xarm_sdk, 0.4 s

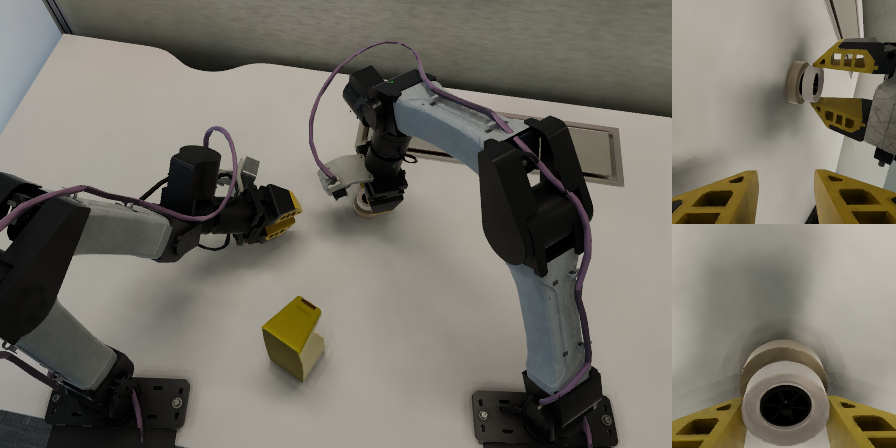R 353 -58 32, -5 14 -99, 93 36 0, 39. L 294 75 62, 31 -83 -47, 18 -43 88, 28. Camera -113 -14 792, 47 2 -88, 4 -100 0
right.set_servo_cartesian([353.4, -57.9, 32.0, -180.0, -8.3, 110.8])
right.set_gripper_position(353)
left.set_servo_cartesian([294.0, 74.5, 61.7, 118.0, 1.0, 21.2])
left.set_gripper_position(255)

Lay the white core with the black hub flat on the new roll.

right.set_servo_cartesian([351.0, -57.4, 27.6, -179.8, -8.5, 110.8])
right.set_gripper_position(306)
left.set_servo_cartesian([293.9, 74.4, 61.4, 118.0, 1.0, 21.2])
left.set_gripper_position(246)
